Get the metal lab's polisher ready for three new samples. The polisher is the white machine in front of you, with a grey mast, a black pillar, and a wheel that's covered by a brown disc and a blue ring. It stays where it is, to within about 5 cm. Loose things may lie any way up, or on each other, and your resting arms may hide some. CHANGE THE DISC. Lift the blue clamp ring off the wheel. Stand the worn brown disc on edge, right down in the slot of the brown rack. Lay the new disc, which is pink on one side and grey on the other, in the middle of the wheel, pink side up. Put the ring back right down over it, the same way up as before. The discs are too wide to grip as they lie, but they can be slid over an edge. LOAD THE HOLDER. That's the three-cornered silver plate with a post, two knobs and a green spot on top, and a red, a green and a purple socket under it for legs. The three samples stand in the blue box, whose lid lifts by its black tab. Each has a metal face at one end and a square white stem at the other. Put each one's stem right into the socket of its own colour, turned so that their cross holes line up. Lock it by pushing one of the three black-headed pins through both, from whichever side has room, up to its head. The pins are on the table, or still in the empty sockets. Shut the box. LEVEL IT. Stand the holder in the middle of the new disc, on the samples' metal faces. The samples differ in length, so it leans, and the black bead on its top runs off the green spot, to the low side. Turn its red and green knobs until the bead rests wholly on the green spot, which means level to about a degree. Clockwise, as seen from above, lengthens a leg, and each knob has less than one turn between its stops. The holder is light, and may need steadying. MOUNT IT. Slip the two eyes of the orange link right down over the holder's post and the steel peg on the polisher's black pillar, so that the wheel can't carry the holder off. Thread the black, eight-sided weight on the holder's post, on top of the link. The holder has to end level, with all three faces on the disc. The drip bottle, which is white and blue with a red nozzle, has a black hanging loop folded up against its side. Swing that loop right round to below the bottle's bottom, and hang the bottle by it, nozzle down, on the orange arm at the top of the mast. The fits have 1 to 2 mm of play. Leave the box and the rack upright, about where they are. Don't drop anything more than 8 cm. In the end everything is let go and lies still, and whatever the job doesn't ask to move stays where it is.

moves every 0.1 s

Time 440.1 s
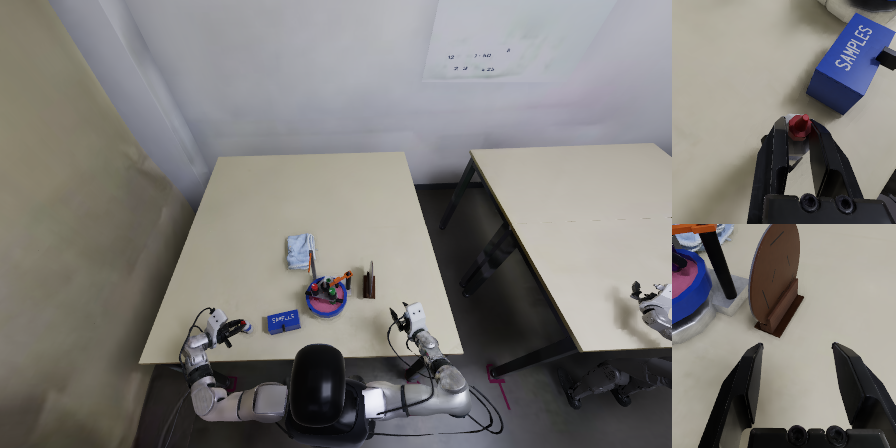C552 R556736341464536586592501538049e574689270 L418747330562553558569499427016e417718267

L500497501
L500497501
L500497500
L500498500
L500497501
L500497501
L500497501
L500497501
L500497501
L500497501
L500497501
L500500501
L500504501
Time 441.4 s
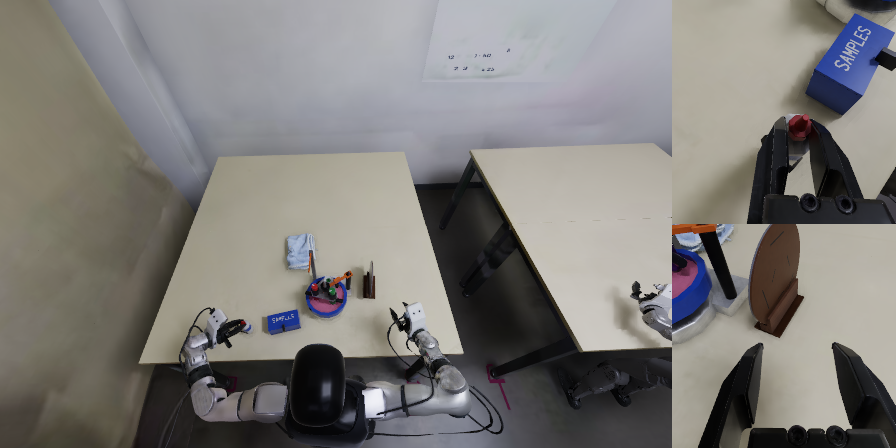C552 R556736341464536586593501538049e574689270 L418747330562553558569499427016e417718267

L500504501
L499508500
L499509499
L500509500
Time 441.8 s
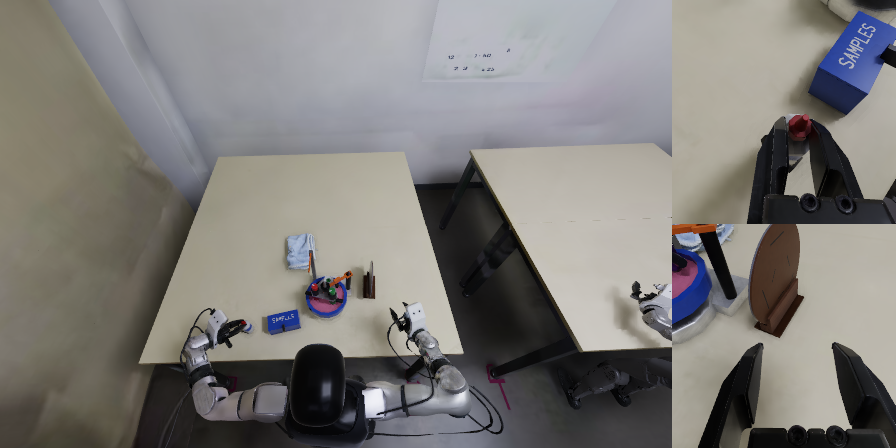C552 R556736341464536586593501538049e574689270 L418748330562552558569499428016e417720268

L500509499
L500509500
L500510499e500498502
L500500500500500500490
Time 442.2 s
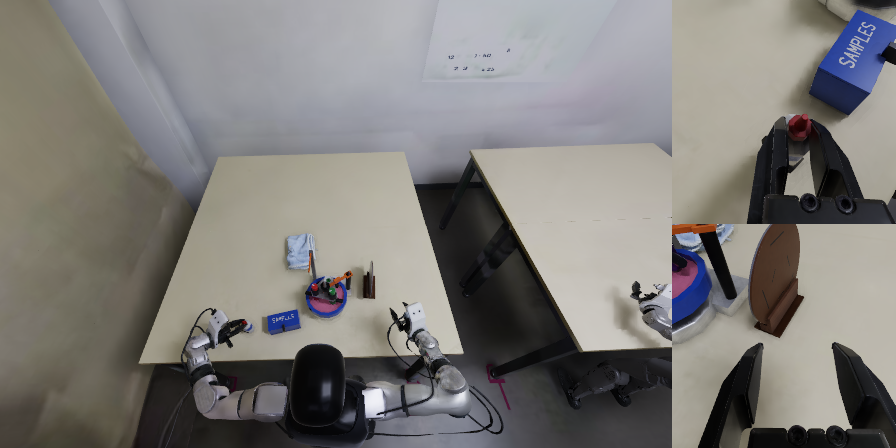C552 R556736341464536586593501538049e574689270 L418749331563552558568501426016e417720268

L500500500500500500490
hold
hold
hold
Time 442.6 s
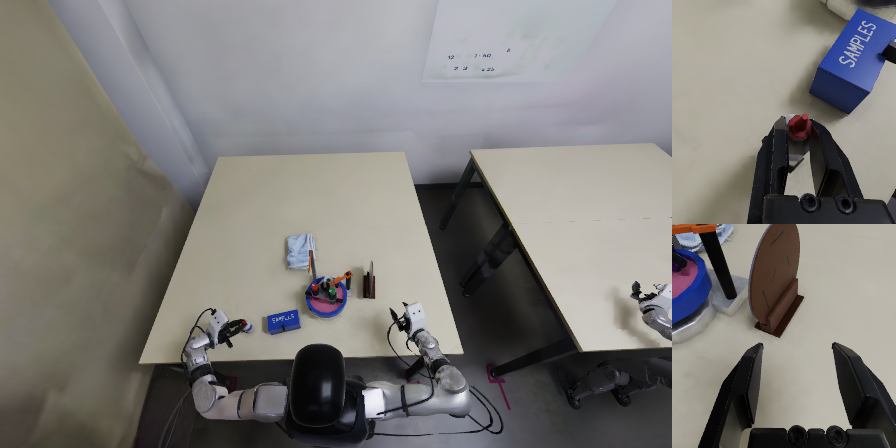C552 R556736341464536586593501538049e574689270 L418749330563552558568501426016e417719268

hold
L500501500500500500524
L500501500500500500524
L500500500500500500520
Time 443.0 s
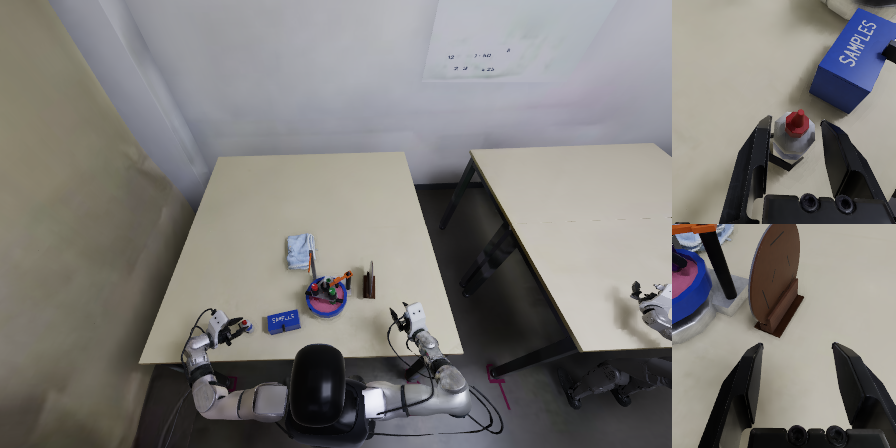C552 R556736341464536586593501538049e574689270 L418749330563552558568501426036e417719268

hold
hold
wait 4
L499500501498497499500
L498500502496495499500
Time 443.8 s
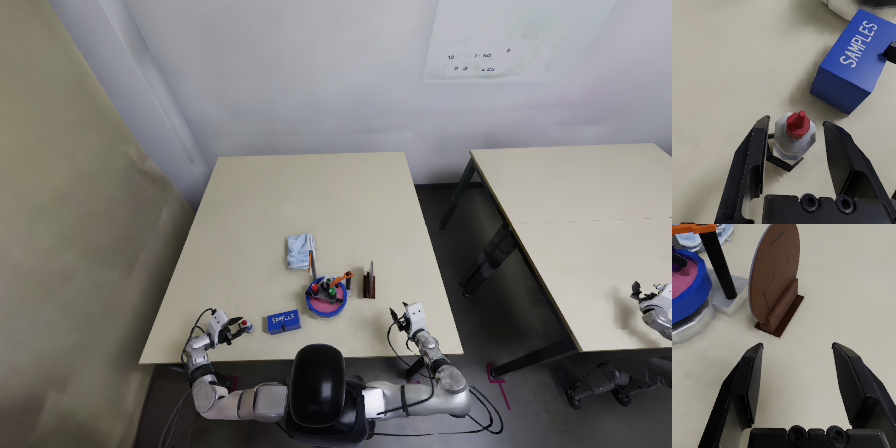C552 R556736341464536586593501538049e574689270 L418749331562552559569500427039e417719267

L498500503496488499500
L498499503498482500500
L499497503500479500500
L500492506502478500500
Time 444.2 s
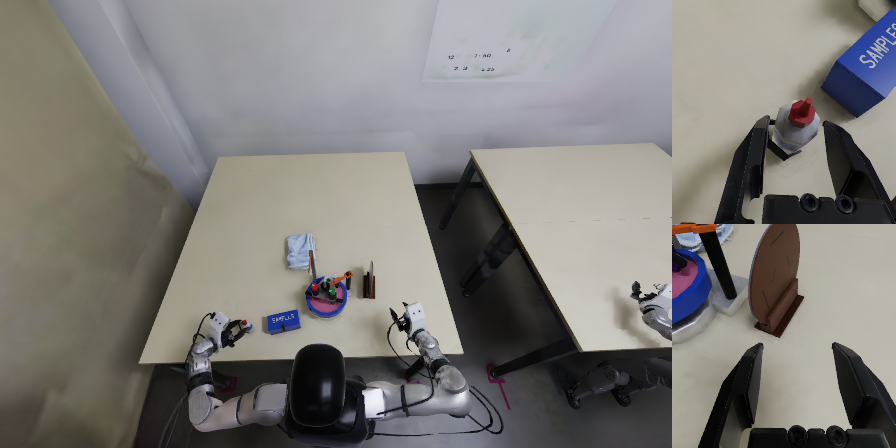C552 R556736341464536586593501538049e574689270 L417751330548555568583497444039e416716260

L499491507503477500500
L500493505503477500500
L499494504502476500500
L498494503502477501500
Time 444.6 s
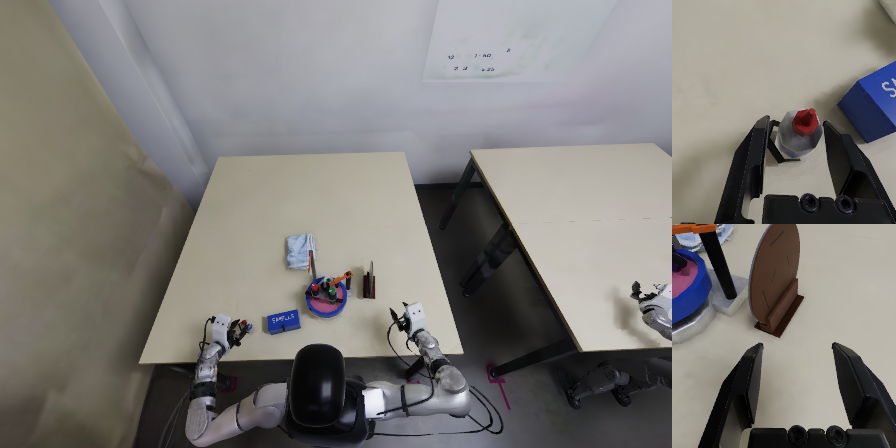C552 R556736341464536586593501538049e574689270 L417750331527554579595498469039e417715253

L498496502501477501500
L497497501500476500500
L497498500500476500500
L497500499500476500500
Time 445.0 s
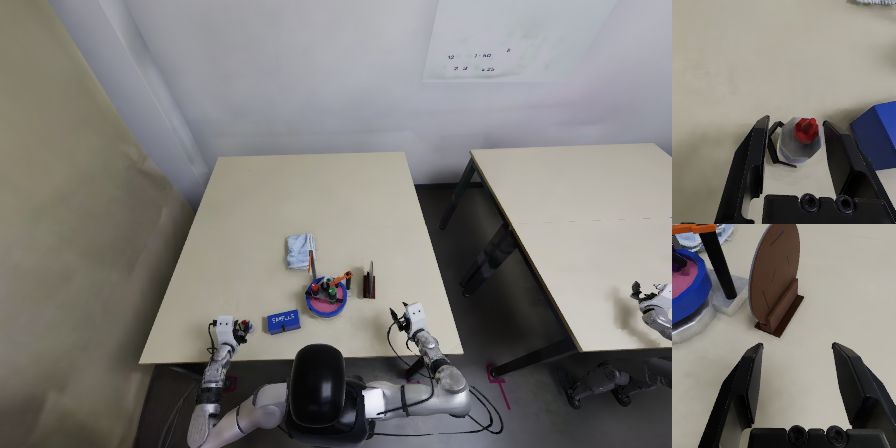C552 R556736341464536586593501538049e574689270 L416749332503554584600498497039e419718250

L498500498500477501500
L498500498499477501500
L499502497498477500500
L499503497498477500500
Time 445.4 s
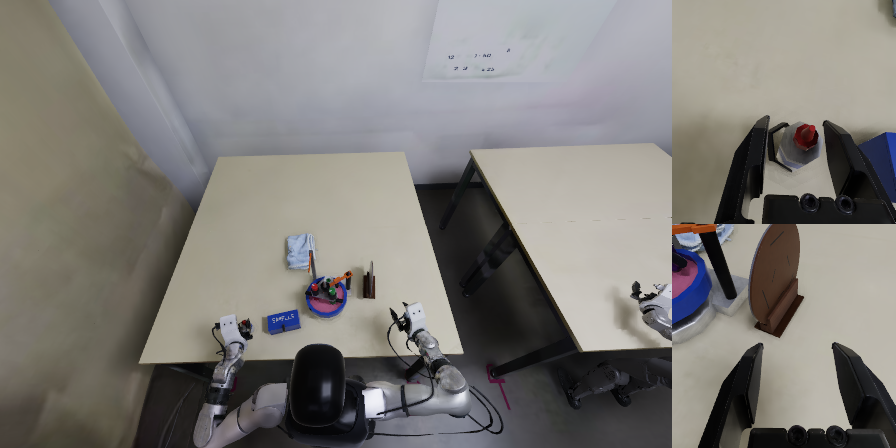C552 R556736341464536586593501538049e574689270 L415748333479554582597499525039e420723251

L499504496498477500500
L499504496498477500500
L499504496498476500500
L499504495499476500500
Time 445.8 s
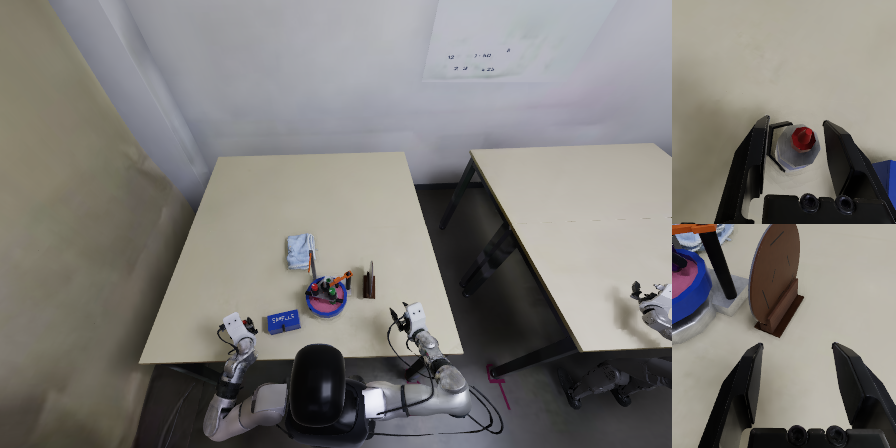C552 R556736341464536586593501538049e574689270 L415748333460554574588499548039e422728256

L499504495499479501500
L499504495498481501500
L500502497499488501500
L500503497499494500500
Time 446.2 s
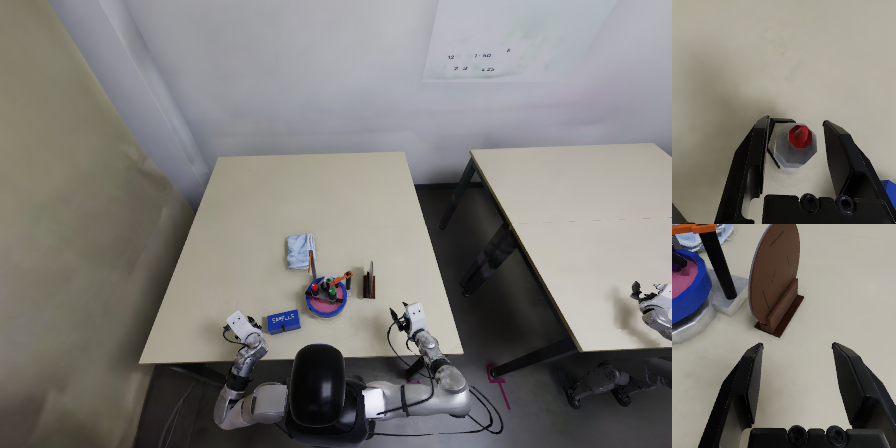C552 R556736341464536586593501538049e574689270 L415748332444554563575499567039e425734263

L499503497
hold
hold
hold
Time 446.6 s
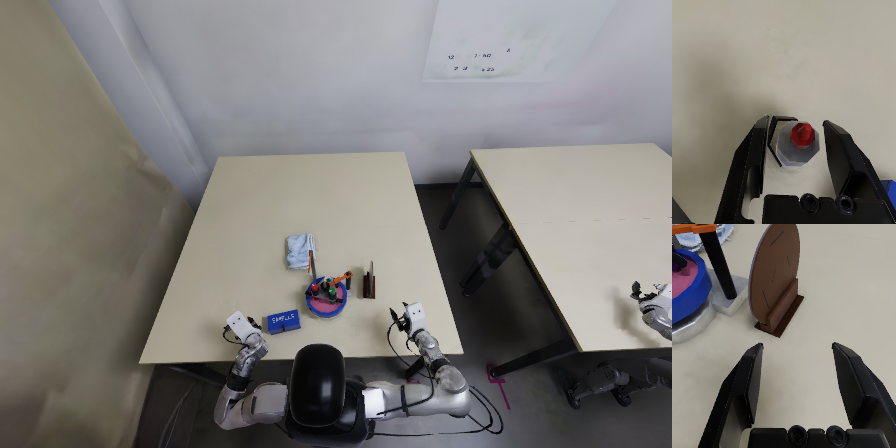C552 R556736341464536586593501538049e574689270 L415749332444555562574499567039e425734263

L502502500500500501460
L505503500500501501460
L504502500500501502475
L503501501500501501484
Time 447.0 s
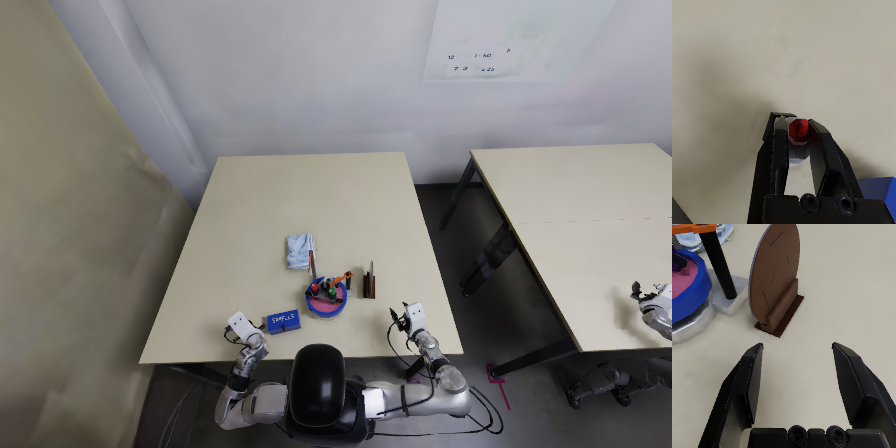C552 R556736341464536586593501538049e574689270 L415749332444554562574500567016e425734263

L502501501500501501484
L501501500500501500484
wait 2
L501499500
L501497500
L501495500500505500490
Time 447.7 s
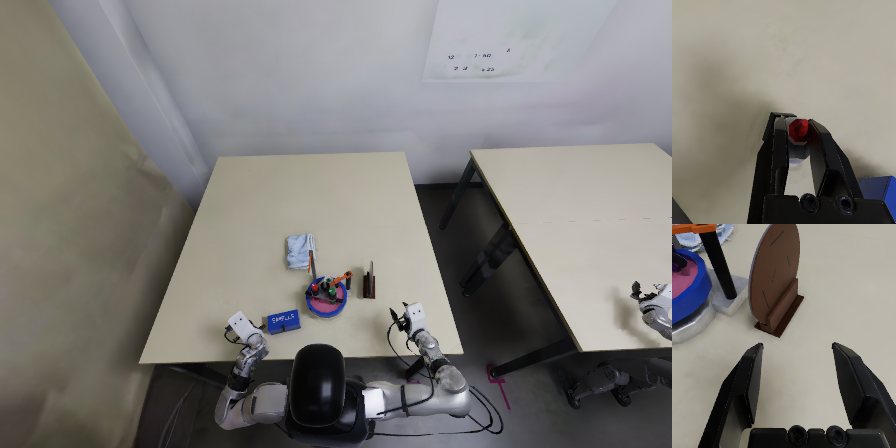C552 R556736341464536586593501538049e574689270 L416749332444554562574500567016e425734263

L502493501500510500490
L501493501501517501490
L502494502501521500490
L502495503502523500490
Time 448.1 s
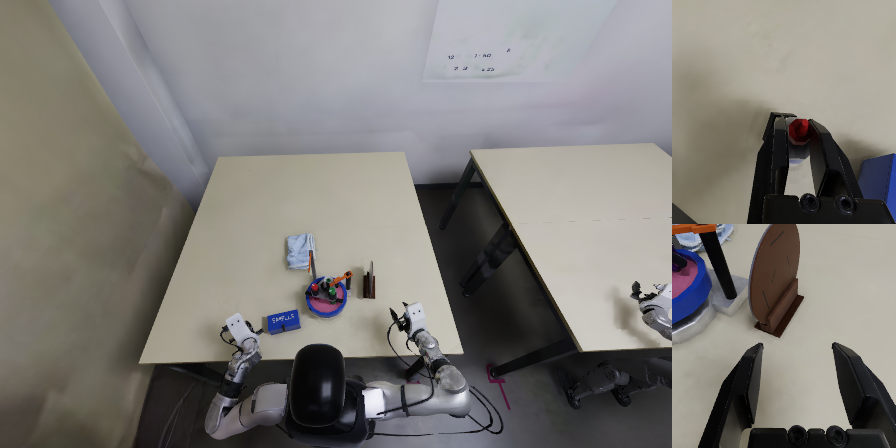C552 R556736341464536586593501538049e574689270 L416749331455556569584501554016e422729257

L502493505503523501490
L499494504502523501490
L498493503502523502490
L498493503502522501490
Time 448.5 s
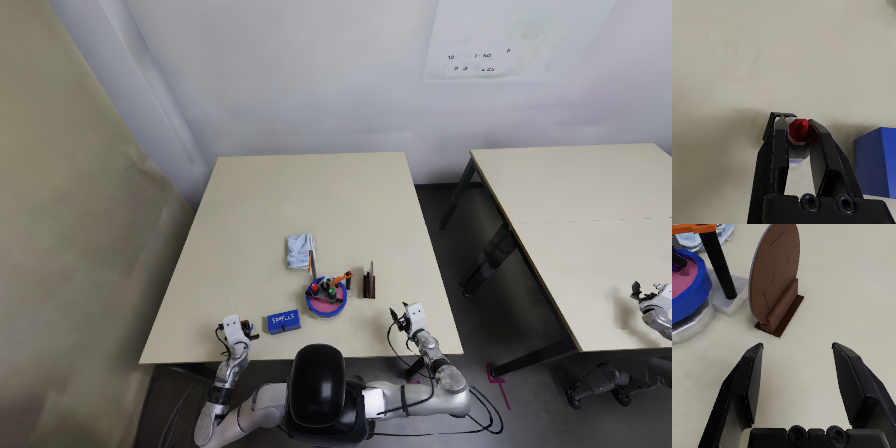C552 R556736341464536586593501538049e574689270 L418749331481556580597499524016e420722251

L498494503502522502490
L497494503502522502490
L496495502502522502490
L497495502502522501490
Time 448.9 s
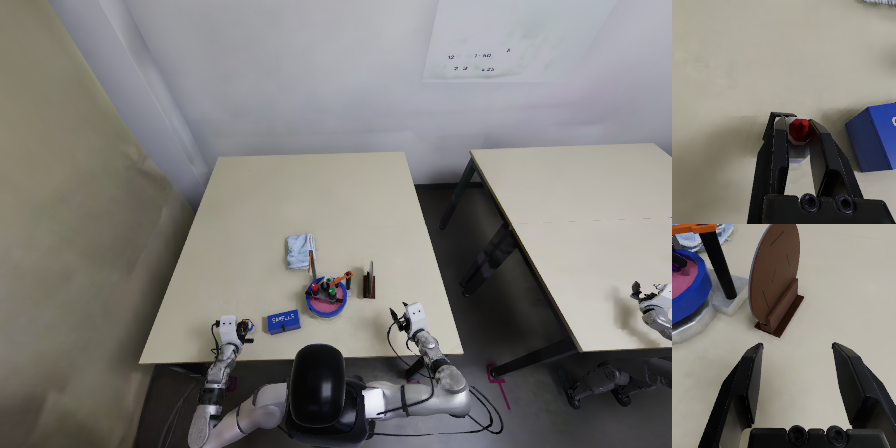C552 R556736341464536586593501538049e574689270 L418749332504556583600498496016e419717250

L497495502502522501490
L497496501502523501490
L497498500501523501490
L497498500501523501490
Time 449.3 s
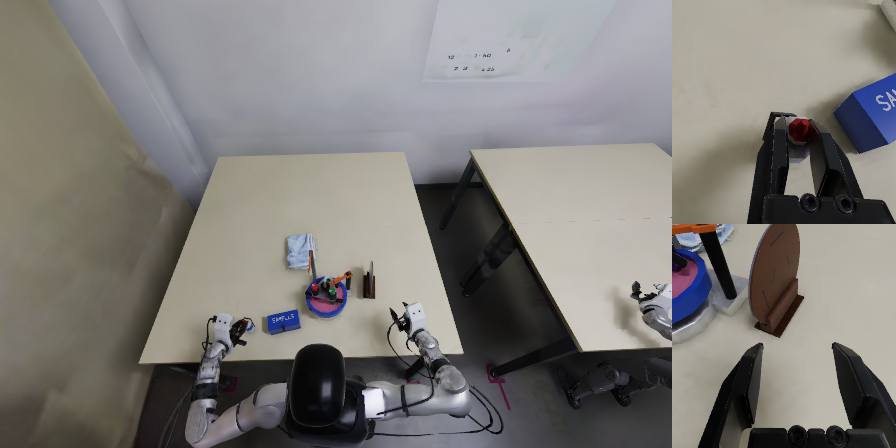C552 R556736341464536586593501538049e574689270 L419748332528554579595497468016e417715253

L498498499501522502490
L497500498501520502490
L498500498500518501490
L497500499500511501490
